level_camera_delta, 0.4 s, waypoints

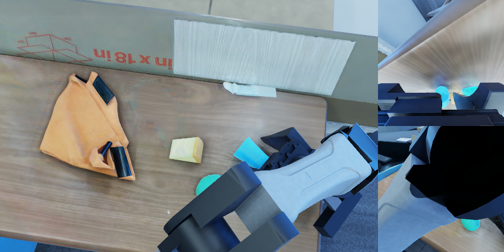R 115 800 299, -40 85 34, -65 0 -76, 68. Camera 823, 0 91 40, 100 0 0

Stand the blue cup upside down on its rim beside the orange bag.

R497503499501500501479
